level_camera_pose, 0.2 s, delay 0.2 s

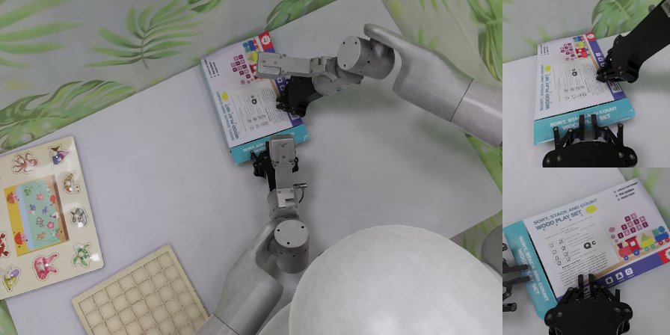R 66 1073 425, -52 86 3, 1 -2 100, 8. L 43 1074 326, -11 50 86, 99 -1 13, 10. Camera 1124, 0 97 26, 100 0 0
R517768356448586503501498600008 L511769332489550586599499513010

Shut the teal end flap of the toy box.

R517770355449586501501499600010 L510775332489550586599500513009
